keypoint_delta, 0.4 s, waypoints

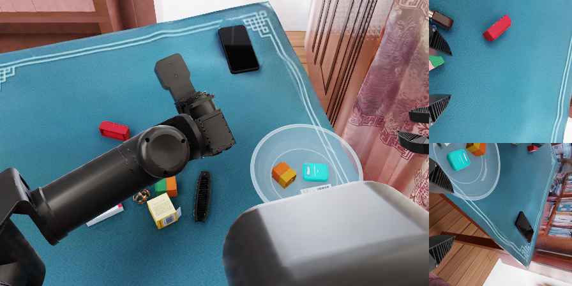R 381 741 505, -68 51 52, 61 0 79, 54. L -75 773 516, -28 83 49, 86 -1 50, 50. Camera 870, 0 85 53, 100 0 0

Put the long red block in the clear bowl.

R500500500497500496503500503 L457502548432499485470497431
